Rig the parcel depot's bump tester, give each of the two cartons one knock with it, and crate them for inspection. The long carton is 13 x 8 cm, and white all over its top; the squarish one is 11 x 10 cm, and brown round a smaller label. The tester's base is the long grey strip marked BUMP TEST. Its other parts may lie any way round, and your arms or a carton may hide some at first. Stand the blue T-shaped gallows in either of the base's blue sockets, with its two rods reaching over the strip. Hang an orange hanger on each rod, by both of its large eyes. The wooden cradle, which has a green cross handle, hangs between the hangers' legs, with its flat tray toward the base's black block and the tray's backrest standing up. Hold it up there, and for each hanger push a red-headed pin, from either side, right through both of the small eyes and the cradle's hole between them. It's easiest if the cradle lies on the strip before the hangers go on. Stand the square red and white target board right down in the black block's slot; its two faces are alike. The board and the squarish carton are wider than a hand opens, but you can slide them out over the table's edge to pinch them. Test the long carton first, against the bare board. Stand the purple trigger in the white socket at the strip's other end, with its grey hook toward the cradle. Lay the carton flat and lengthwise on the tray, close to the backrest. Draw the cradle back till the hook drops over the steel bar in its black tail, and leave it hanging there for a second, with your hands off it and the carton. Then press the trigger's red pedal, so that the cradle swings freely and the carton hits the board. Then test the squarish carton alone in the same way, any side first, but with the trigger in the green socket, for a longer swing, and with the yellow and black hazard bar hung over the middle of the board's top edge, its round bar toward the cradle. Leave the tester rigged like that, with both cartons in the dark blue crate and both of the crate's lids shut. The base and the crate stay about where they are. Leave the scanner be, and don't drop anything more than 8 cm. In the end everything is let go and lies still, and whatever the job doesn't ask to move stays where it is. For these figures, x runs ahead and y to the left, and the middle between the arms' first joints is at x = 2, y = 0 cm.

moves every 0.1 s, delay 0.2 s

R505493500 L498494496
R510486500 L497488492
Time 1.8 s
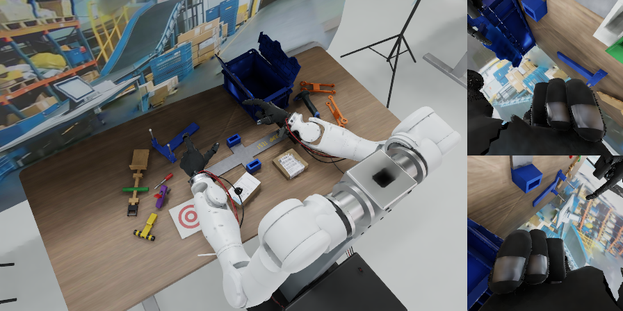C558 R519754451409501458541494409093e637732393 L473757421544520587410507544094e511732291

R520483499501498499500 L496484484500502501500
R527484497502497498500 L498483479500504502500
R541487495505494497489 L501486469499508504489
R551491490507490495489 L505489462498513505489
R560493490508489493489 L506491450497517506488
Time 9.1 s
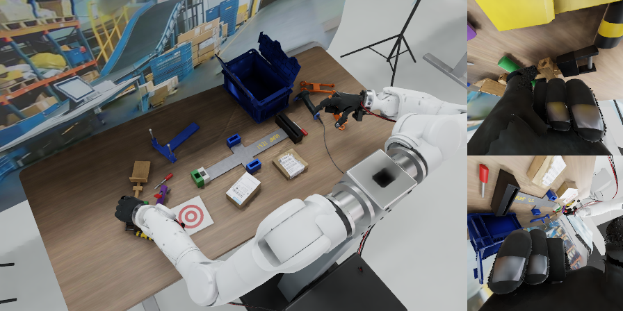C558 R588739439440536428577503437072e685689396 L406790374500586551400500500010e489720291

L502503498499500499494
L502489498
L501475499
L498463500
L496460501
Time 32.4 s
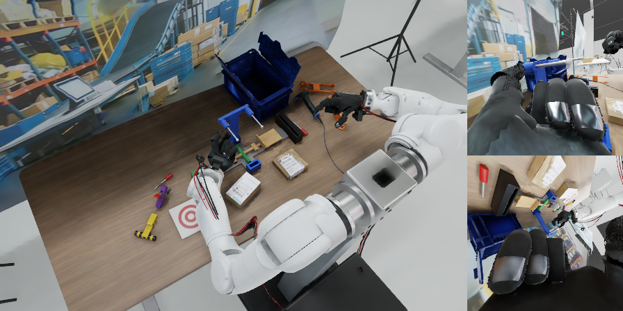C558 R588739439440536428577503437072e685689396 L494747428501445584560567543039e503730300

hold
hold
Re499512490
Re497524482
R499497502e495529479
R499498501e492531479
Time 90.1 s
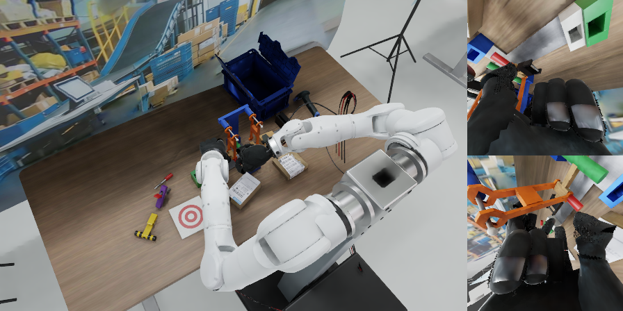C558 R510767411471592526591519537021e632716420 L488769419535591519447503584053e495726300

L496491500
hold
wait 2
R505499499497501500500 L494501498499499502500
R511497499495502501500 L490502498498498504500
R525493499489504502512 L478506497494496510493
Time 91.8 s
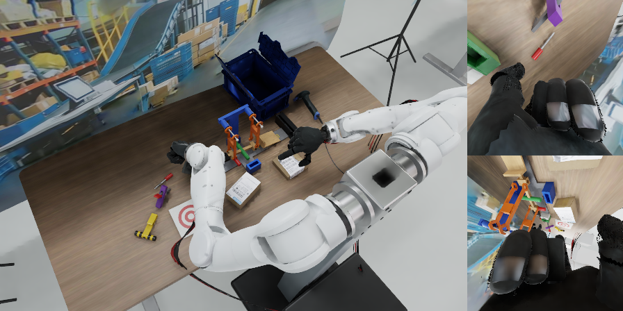C558 R556753408461584462592536486063e673689414 L447773412473595485431492572039e488721313

R537490532476510501500 L487514498497498505500
R533489537476510501500 L493514498
R531489538476509501500 L497513498
R529489537478509502500 L499508499
R527490536479509502500 L500504500
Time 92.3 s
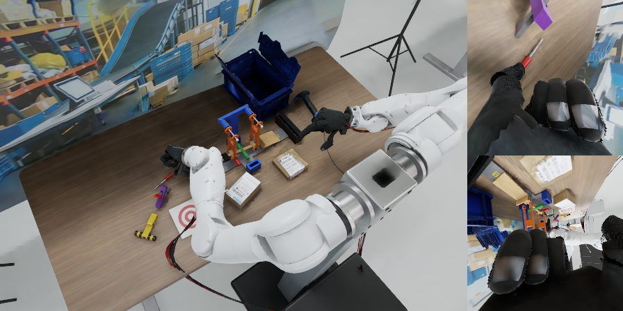C558 R575746422449557435586525455067e679676412 L439779411463590477429489569039e489721319

R522492529483507501500
R518495523488506500500
R512496515492504500500
R508499509495502500500
R503500504
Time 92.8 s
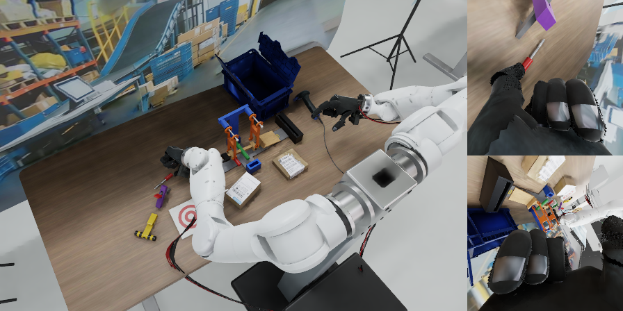C558 R586740437439532428578510438067e679673412 L439780410463590477429489569039e490721319

R501501502
hold
hold
L497516497500500499490
L493532493500500499490
L494529491
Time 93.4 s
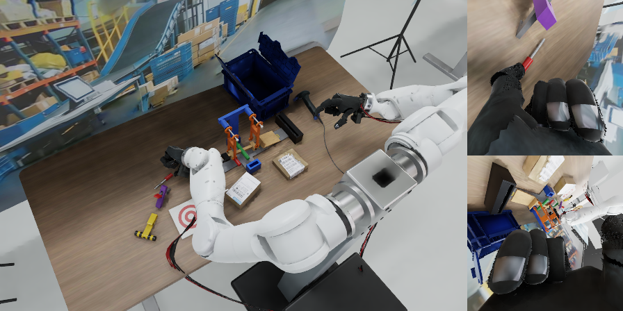C558 R588740438438530427577508437067e679673412 L438781411463590477429489570035e490721319

L498518494
L500508499500500500494
L500506499499500500494
L499505499499500500491
L500505500500500500493
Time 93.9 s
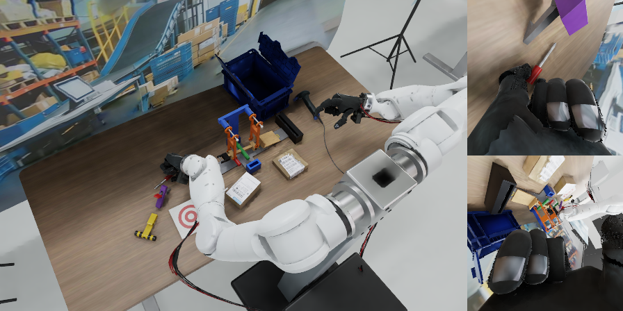C558 R588740439438530427577508437067e679673412 L437791409464590477429489570024e492722321

L500504499500500500494
L500502499
L500501499500500500492
L500501499500500500493
L500501499500500500493
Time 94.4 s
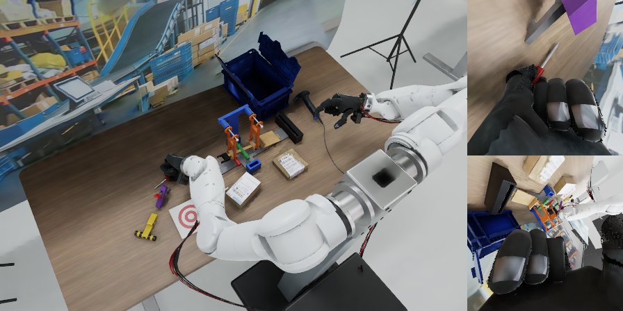C558 R588740439438530428577508437067e679673412 L437792409463590477429489570011e492722321

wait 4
L500487499
L500473499
L498465501
L498464501
L499478501
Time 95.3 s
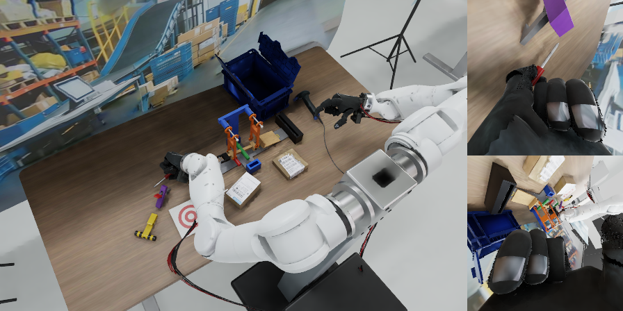C558 R588740439438530427577508437067e679673412 L437788408464590476429490570011e491722319

L499491502
L499498500
L499498500
L499498500
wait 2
R496503502502501498500 L504493498499502500493
R491507504503502496500 L509486497499504500493
R480514507506504491509 L522472493499508502493
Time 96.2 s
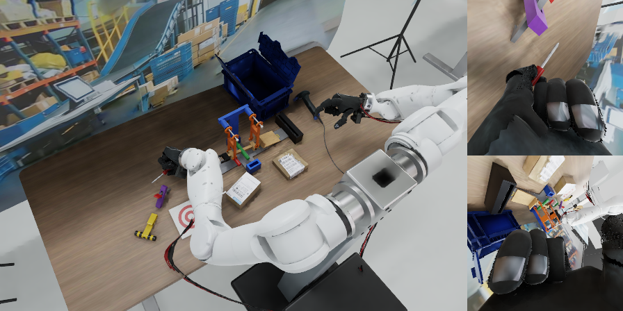C558 R588741439438531428577508437067e679674412 L437778409463590477430490570011e488720316

R472520511510506488509 L532462488498512503493
R462524513513507485511 L544459485498517503493
R456529515514508482508 L552461482497519503493
R453528515514508482507 L560472479497522504493
R452528516515508482505 L564482478497524504493
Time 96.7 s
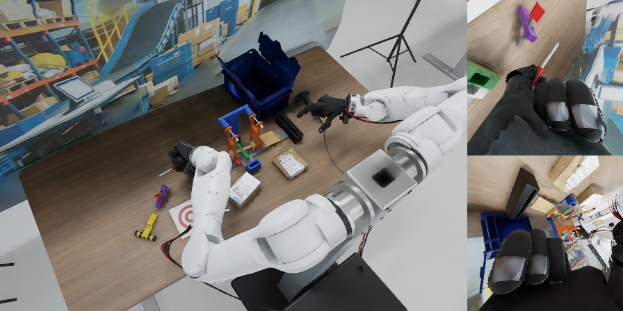C558 R577752444440553440572502430079e678677413 L449763404457588481442490581011e484718305

R454527515515508483500 L567494475495525504493
R455526514513508484500 L568497476495525505493
R462523511510507487500 L567500482495526504493
R468519510509506489500 L566501488495528504493
R479518507506504492500 L558501497495528505493
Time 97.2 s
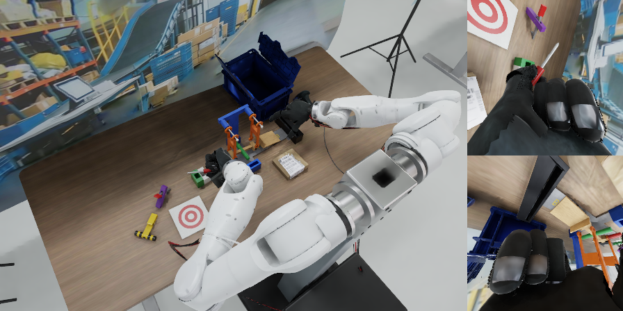C558 R555769453458585467560499420086e665698417 L480753394444582496481492598011e481712288

R484517503504502495500e480519498 L555502505494528504493
R494517503502501497500e488515496 L549500514495528505493
R497515499 L547498520496528505493e496504525
R501509500 L542499520496526504493e495503528
R500503499 L538498521497525504493
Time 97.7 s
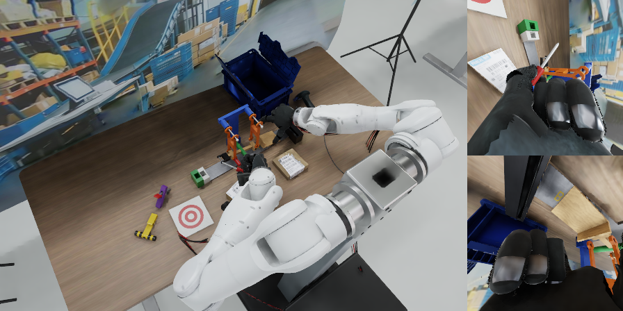C558 R544778456468592479555500417086e652709418 L510754394440578518533504594011e481711288

L531499518498520504493
L525499514498516504493
L518500509498511502493
L512499507499507501493
L505500504500503501493
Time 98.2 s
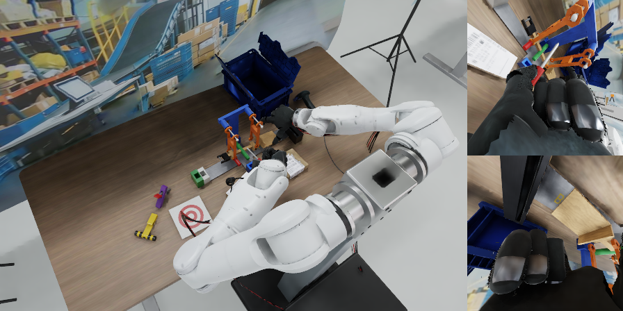C558 R544780456468592479555500416086e652710418 L528754402446575537568513572011e479712301

L502500502e497497505
Le497497503
hold
hold
hold
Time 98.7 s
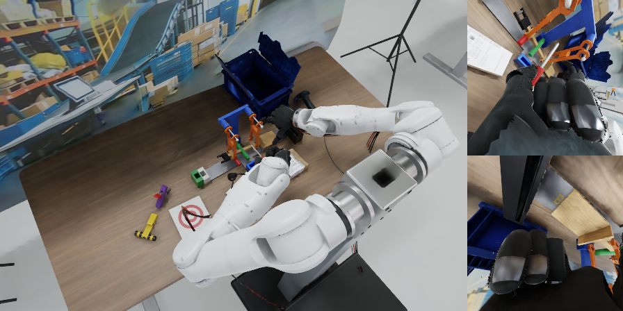C558 R544780456468592479555500416086e651710418 L531753404447575540571514569011e479712305

R497515499
R494530497
R496531495
R499523497
R500511500499500499463
R501504500499499499463
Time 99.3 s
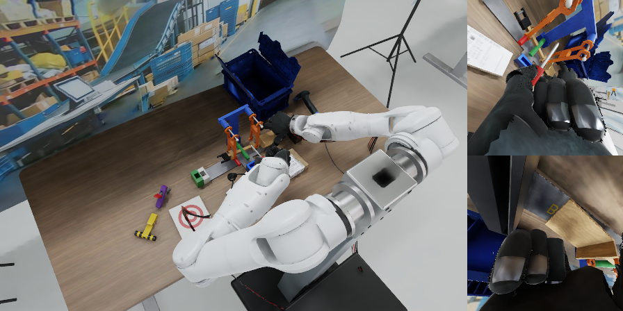C558 R542789455468592479555500416086e648714416 L531754404447575540571514569011e479712305

R500500501500500500487
hold
hold
hold
R500500500500500500506
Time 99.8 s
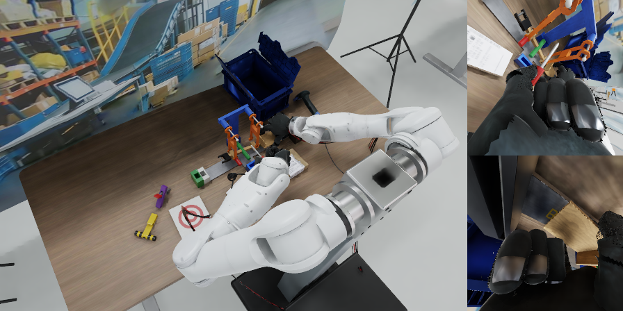C558 R542791455469592479555499416058e647715416 L531754404447575540571514569011e479712305

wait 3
R501498501501500499500
R502496502501500498500
R501496502
R500497501
hold
hold
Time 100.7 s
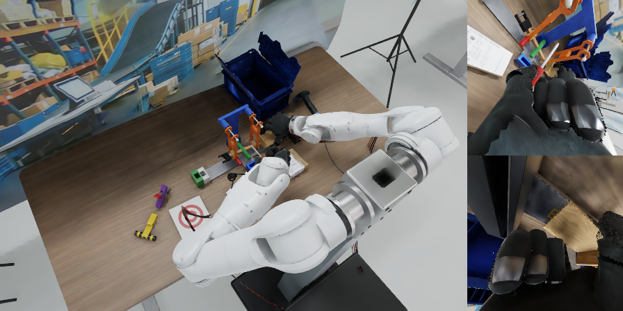C558 R543791455470593479555499416058e647714416 L531754404447575540571514569011e479712305

hold
hold
R498498503501498500500
R495497504502497499500
R497498504
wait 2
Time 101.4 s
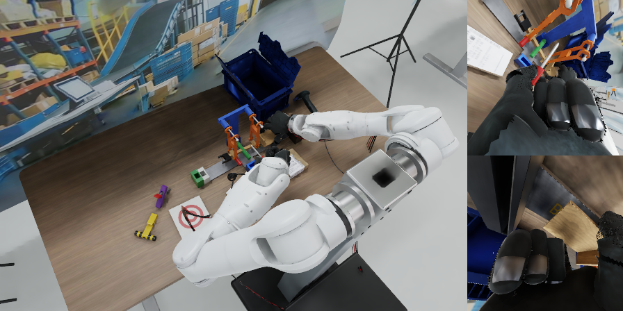C558 R542790456471594480557500418058e646714417 L531754404447575540571514569011e479712305

hold
R500500499
R500499498
R500496498501501498500
R500493499502501497500
R500490500503500497500
R500490501503500496500
R499489500503500496500
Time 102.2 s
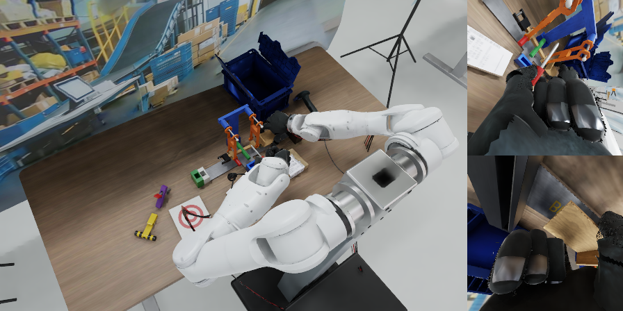C558 R542788456475595482556499417058e646713418 L531754404447575540571514569011e479712305

R499489500503499496500
R499489500503499496500
R500488501504500496500
R500488500503500496500
R499489500503500496500
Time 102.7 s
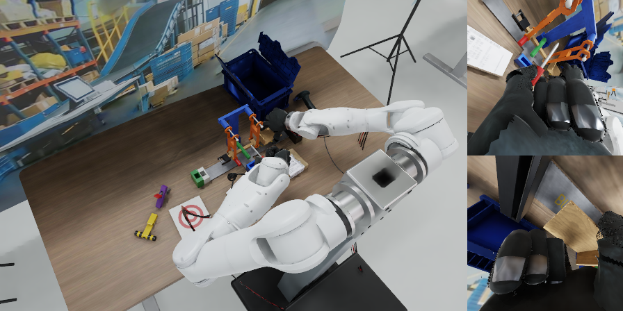C558 R542784456482597486557499418058e645712420 L531754404447575540571514569011e479712305

R499493500502500498500
R499497499
hold
hold
hold
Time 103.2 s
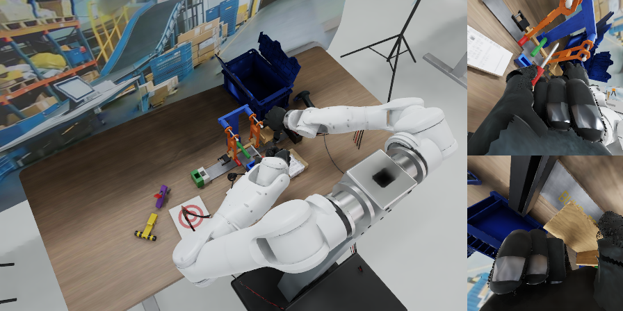C558 R542780456487599490557499418058e645710421 L531754404447575540571514569011e479712305

L503506504498501499493
L505512508497502497493
L512525516494505495493
L516536523491507493493
L516539526490507493493e507501537
L514538525491506494493e507499538
L509530521493505496493
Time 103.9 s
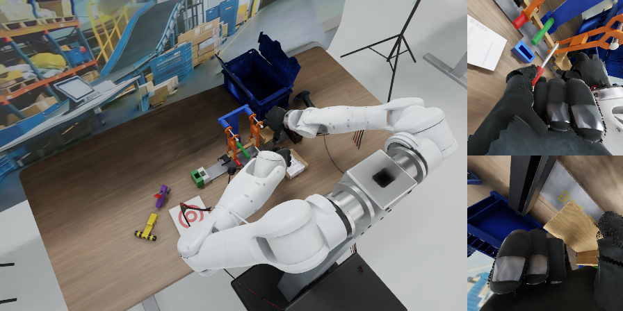C558 R542780456487599490557499418058e645710421 L535766410456583535577515562011e481714313

L506524515495504497493
L503517510498502498493
L500513506
L501506503
L502501501
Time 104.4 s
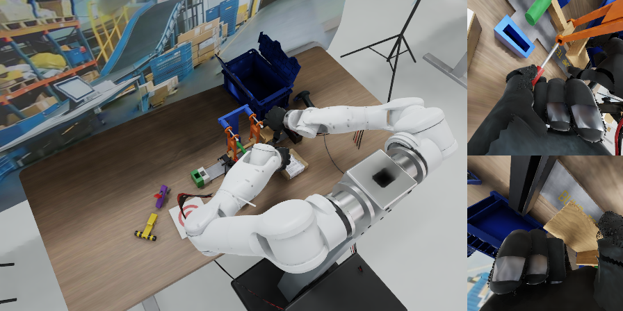C558 R542780456487599490557499418058e645710421 L538778418464588530582515555011e484713324

L503499501
L503499500
L503499500
L503499500
L503499500
L502499500
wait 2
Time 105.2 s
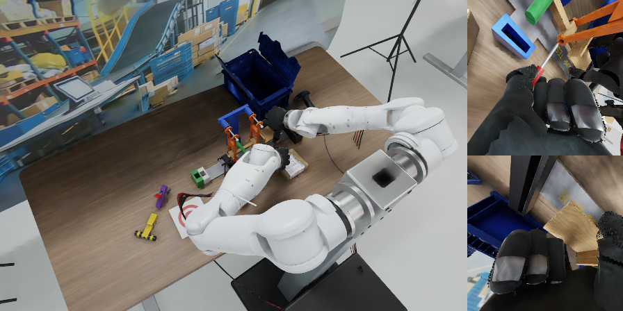C558 R542780456487599490557499418058e645710421 L538780419464588529582515555011e484714325

hold
L499500502
L498499505499499500493
L496499507
L494499508
L493500507
L494500506
